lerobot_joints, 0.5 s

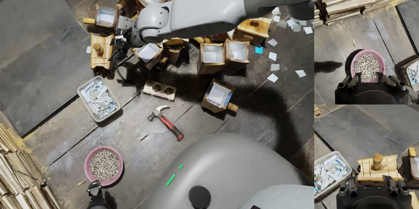R joints 9 54 -76 64 77 -21 -3, 658 -164 192, 49 31 -81, 62 -78 7, 59. L joints 63 -39 8 -118 -118 -16 -62, 348 203 198, 38 -6 -92, 77 -54 35, 33. Camera 262 9 1012, 15 -17 -97, -74 -68 0
{"right_j1.pos": 8.7, "right_j2.pos": 54.4, "right_j3.pos": -75.7, "right_j4.pos": 63.7, "right_j5.pos": 77.0, "right_j6.pos": -21.4, "right_j7.pos": -2.7, "right_grip.pos": 61, "left_j1.pos": 62.6, "left_j2.pos": -39.3, "left_j3.pos": 7.5, "left_j4.pos": -117.9, "left_j5.pos": -118.3, "left_j6.pos": -15.9, "left_j7.pos": -61.6, "left_grip.pos": 34}

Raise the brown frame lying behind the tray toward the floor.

{"right_j1.pos": 8.6, "right_j2.pos": 57.4, "right_j3.pos": -76.9, "right_j4.pos": 55.8, "right_j5.pos": 74.3, "right_j6.pos": -17.9, "right_j7.pos": -9.0, "right_grip.pos": 62, "left_j1.pos": 62.6, "left_j2.pos": -39.3, "left_j3.pos": 7.5, "left_j4.pos": -117.8, "left_j5.pos": -118.3, "left_j6.pos": -15.9, "left_j7.pos": -61.6, "left_grip.pos": 35}
